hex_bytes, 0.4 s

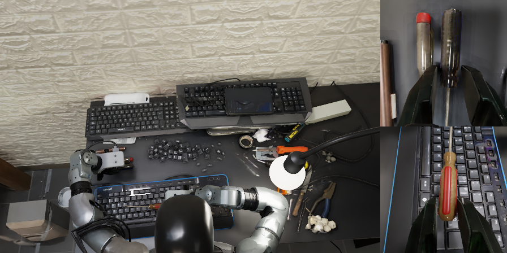R -88 946 231, -77 64 -1, -7 -7 100, 17. L -280 1001 378, 40 90 17, 12 14 -98, 24. Camera 1014, -2 88 48, 100 2 0

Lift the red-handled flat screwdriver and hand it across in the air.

7B6A4E7A764C9395ADFFF9E482460D8287E781183B
